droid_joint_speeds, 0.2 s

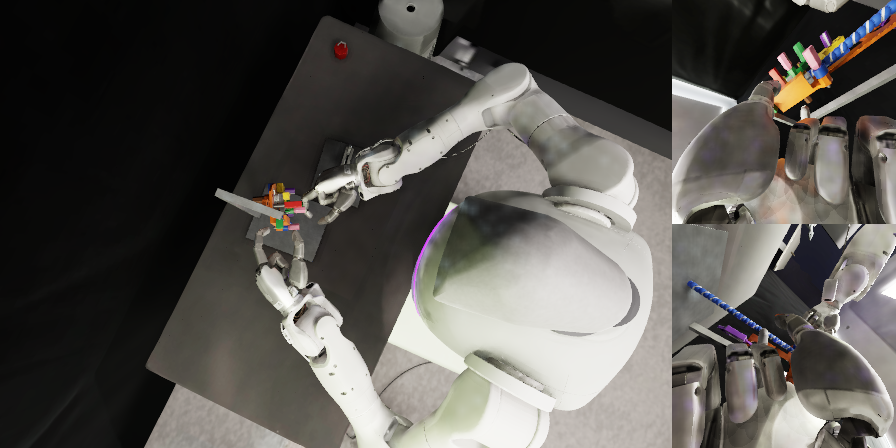R joints 51 -41 11 96 -66 -21 0, 440 37 154, 4 93 -36, -98 11 18, 20, tips -50 -73 198, -47 -98 196, -29 -70 100, -9 -76 95, 8 -85 85. L joints 14 -49 67 114 -74 -10 -7, 476 112 289, 33 -93 -19, 94 34 -3, 49, tips -51 68 197, -49 126 197, -23 78 97, -4 79 90, 17 85 83. Camera 347 107 1089, 4 -9 -100, -90 -44 0

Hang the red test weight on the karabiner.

[0.00, 0.00, 0.00, 0.00, 0.00, 0.00, 0.00, 0.77, 0.000, 0.000, 0.000, 0.000, 0.000, 0.000, 0.000, 0.000, 0.000, 0.000, 0.000, 0.000, 0.000, 0.000, 0.000, -0.06, -0.05, 0.05, 0.02, 0.03, 0.00, 0.04, 0.48, 0.000, 0.000, 0.000, 0.000, 0.000, 0.000, 0.000, 0.000, 0.000, 0.000, 0.000, 0.000, 0.000, 0.000, 0.000]
